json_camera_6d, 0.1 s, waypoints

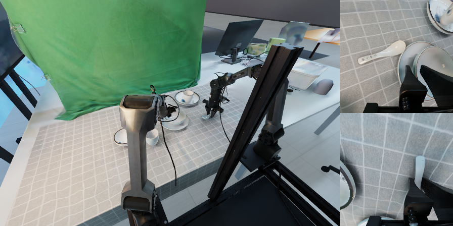R 263 9 909, 0 78 63, 63 49 -61, 24. L -26 20 841, 15 33 93, 97 -22 -8, 30. Camera 602, 0 -77 -64
{"right": {"position": [0.263, 0.009, 0.909], "rotation": [0.778, -0.398, 0.487, 0.629, 0.486, -0.607], "gripper": 0.024}, "left": {"position": [-0.026, 0.020, 0.841], "rotation": [-0.183, -0.917, 0.355, 0.971, -0.224, -0.079], "gripper": 0.030}}

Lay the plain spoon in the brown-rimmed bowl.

{"right": {"position": [0.263, 0.013, 0.911], "rotation": [0.776, -0.397, 0.490, 0.630, 0.496, -0.598], "gripper": 0.000}, "left": {"position": [-0.034, 0.016, 0.832], "rotation": [-0.193, -0.916, 0.353, 0.971, -0.229, -0.064], "gripper": 0.030}}
